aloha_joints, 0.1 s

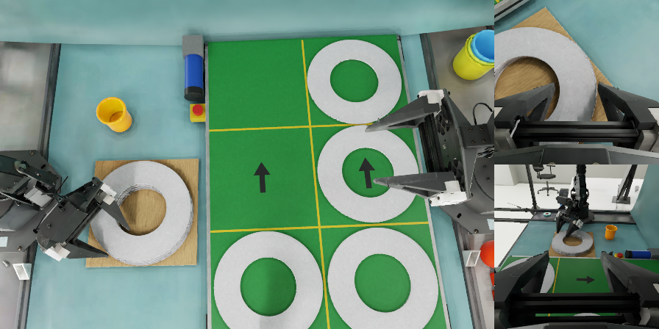R joints 1 -55 70 -3 -8 1, -7 -183 273, -3 99 -12, 100 3 2, 67. L joints 4 -13 83 -118 32 155, -82 260 32, -43 -55 -71, -78 62 -1, 58. Camera -160 -4 769, 28 0 -96, -4 -100 -1
[0.068, -0.227, 1.450, -2.060, 0.553, 2.713, 0.86, 0.022, -0.961, 1.227, -0.044, -0.144, 0.023, 1.00]

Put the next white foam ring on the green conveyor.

[0.067, -0.227, 1.450, -2.060, 0.553, 2.715, 0.84, 0.022, -0.961, 1.227, -0.044, -0.144, 0.023, 1.00]
